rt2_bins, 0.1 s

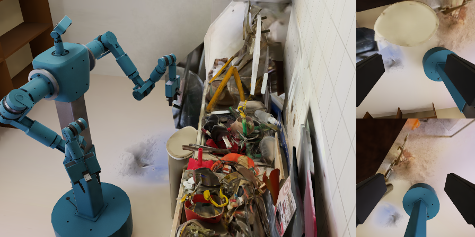R 389 -421 138, 26 -1 -97, -64 -75 -17, 72. L 469 413 149, 2 -1 -100, -1 -100 1, 72. Base. Head 21 48. Camera 1219 -1416 1366, -30 77 -56, 93 36 0

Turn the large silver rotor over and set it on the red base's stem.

0 128 128 128 128 128 128 0 128 128 128 128 128 128 0 132 127 127 128 128
